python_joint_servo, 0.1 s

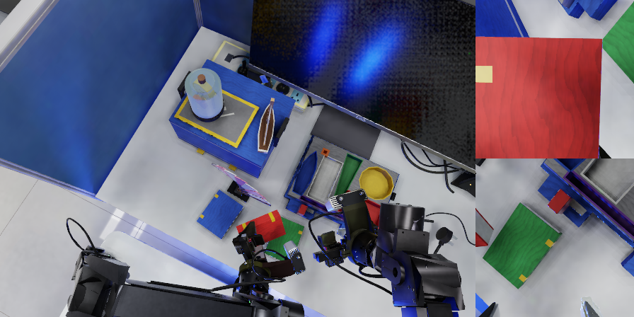R joints 20 85 77 -67 -19 -17, 279 -154 163, 10 38 -92, 62 -74 -24, 45. L joints -77 116 87 -68 -55 -31, 217 -13 104, 76 25 -60, -42 -52 -74, 62. Camera 176 10 828, 25 12 -96, 42 -91 0
right.servo_j([0.346, 1.476, 1.346, -1.167, -0.329, -0.301])
right.gripper.move(0.045)
left.servo_j([-1.344, 2.028, 1.526, -1.187, -0.958, -0.533])
left.gripper.move(0.062)

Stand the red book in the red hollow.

right.servo_j([0.365, 1.496, 1.378, -1.211, -0.302, -0.097])
right.gripper.move(0.046)
left.servo_j([-1.367, 2.069, 1.547, -1.160, -1.103, -0.383])
left.gripper.move(0.051)
